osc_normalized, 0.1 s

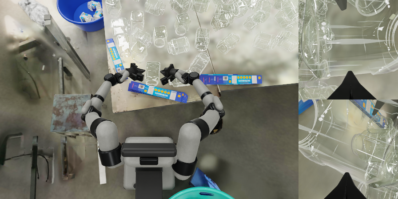R 546 -83 149, 40 71 -58, 52 34 78, 0. L 552 40 151, 37 -79 -49, -66 15 -73, 0. Camera -33 -3 1320, 31 0 -95, 0 -100 0

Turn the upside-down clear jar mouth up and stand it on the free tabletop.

[-0.013, 0.023, 0.004, 0.056, 0.089, -0.008, 1.00, -0.021, 0.026, 0.007, -0.063, 0.087, 0.030, 1.00]
